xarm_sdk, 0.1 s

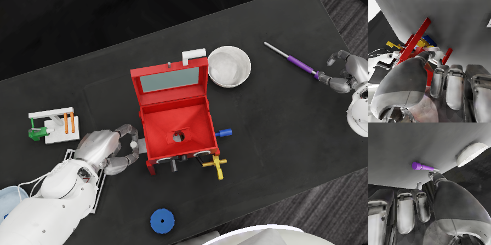R 499 -476 60, 51 22 -83, -46 88 -5, 31, tips -52 -75 198, -46 -110 198, -24 -75 100, -4 -78 94, 14 -85 84. L 482 80 75, -6 -62 -78, 99 -12 3, 13, tips -42 86 193, -43 108 194, -22 76 100, -2 78 94, 15 87 84. Camera 225 53 964, 29 -11 -95, -37 -93 0
right.set_servo_cartesian([499.1, -476.4, 60.5, -176.7, 33.8, -150.5])
right.set_gripper_position(270)
right.move_thumb(-52.0, -74.7, 198.4)
right.move_index(-46.4, -110.2, 197.6)
right.move_middle(-24.3, -75.5, 99.8)
right.move_ring(-4.3, -78.0, 93.6)
right.move_little(14.3, -85.2, 84.1)
left.set_servo_cartesian([482.3, 80.4, 74.6, 177.9, 38.5, 81.5])
left.set_gripper_position(114)
left.move_thumb(-41.7, 86.0, 193.3)
left.move_index(-42.8, 107.8, 194.1)
left.move_middle(-22.2, 76.1, 99.9)
left.move_ring(-2.3, 78.2, 93.9)
left.move_little(14.7, 87.2, 84.1)

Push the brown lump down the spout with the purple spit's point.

right.set_gripper_position(288)
right.move_thumb(-51.6, -75.6, 198.1)
right.move_index(-46.1, -109.4, 197.3)
right.move_little(14.3, -85.3, 84.0)
left.set_servo_cartesian([480.9, 70.9, 74.6, 178.0, 38.5, 81.6])
left.set_gripper_position(96)
left.move_thumb(-41.9, 85.6, 193.5)
left.move_index(-42.9, 107.9, 194.1)
